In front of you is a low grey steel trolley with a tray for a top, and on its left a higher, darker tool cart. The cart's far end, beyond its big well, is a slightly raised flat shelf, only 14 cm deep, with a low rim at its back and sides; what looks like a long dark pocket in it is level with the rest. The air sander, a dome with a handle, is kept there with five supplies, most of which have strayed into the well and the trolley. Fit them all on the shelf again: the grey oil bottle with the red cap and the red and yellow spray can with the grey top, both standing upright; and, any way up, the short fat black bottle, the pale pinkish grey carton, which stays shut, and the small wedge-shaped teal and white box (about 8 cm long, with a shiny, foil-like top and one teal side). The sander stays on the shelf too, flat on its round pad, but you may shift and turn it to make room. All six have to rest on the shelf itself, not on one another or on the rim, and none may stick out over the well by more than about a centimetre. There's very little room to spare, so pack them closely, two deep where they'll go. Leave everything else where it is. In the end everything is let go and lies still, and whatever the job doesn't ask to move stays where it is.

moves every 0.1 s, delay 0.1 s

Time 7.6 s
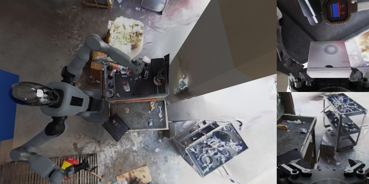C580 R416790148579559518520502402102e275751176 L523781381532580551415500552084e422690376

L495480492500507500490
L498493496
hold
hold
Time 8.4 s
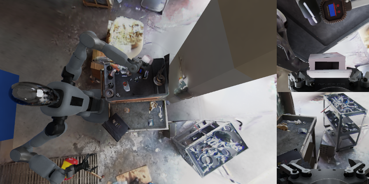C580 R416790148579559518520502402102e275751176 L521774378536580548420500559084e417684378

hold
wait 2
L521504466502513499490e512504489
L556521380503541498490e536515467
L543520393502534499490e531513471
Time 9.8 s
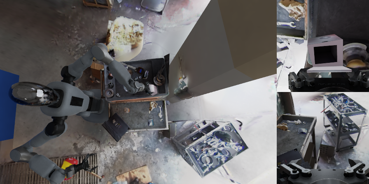C580 R416790148579559518520502402102e275751176 L539788311560579513478501598084e433694362

hold
hold
hold
L510501503503501501490
L521502506506503501490
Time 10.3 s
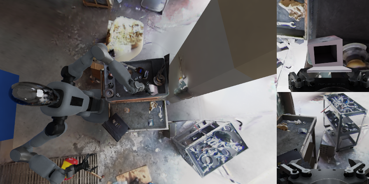C580 R416790148579559518520502402102e275751176 L540789311559579514479499598084e434694360

L528501508507503501490
L528501508506502501490
L527501505503501500490
L526502503
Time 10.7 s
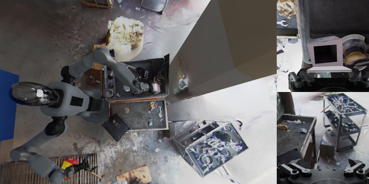C580 R416790148579559518520502402102e275751176 L548790314559579518482491598084e437697355

L523505503
L521506502
L518508501
L516508501
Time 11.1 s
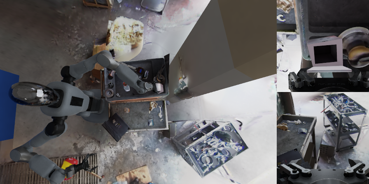C580 R416790148579559518520502402102e275751176 L557794315559579518482491598084e441701350

L515507501
L515505501
L515503500
L514502500
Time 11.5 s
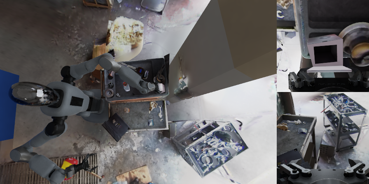C580 R416790148579559518520502402102e275751176 L562796315559579518482491598084e443705347

L514502500
L514503500
L514503500
L514503500
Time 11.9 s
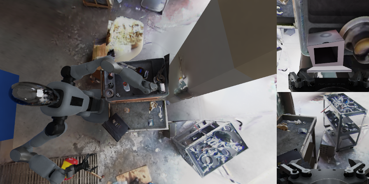C580 R416790148579559518520502402102e275751176 L567797315559579518482491598084e445709343

L514504500
L514504500
L509501500
L508501500
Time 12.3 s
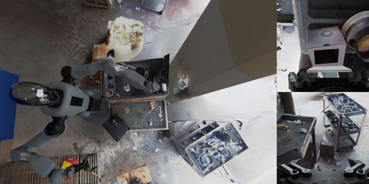C580 R416790148579559518520502402102e275751176 L572800316559579518482491598084e447713340

L507502500
L507503499e503511498
L504501499e502508501
L503501498
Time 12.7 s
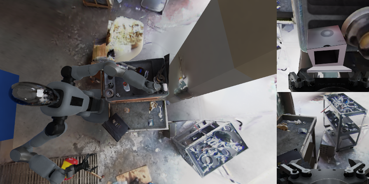C580 R416790148579559518520502402102e275751176 L575800316559578518482490598084e448716338

L503502499
L504503499
L503502498
L503502498
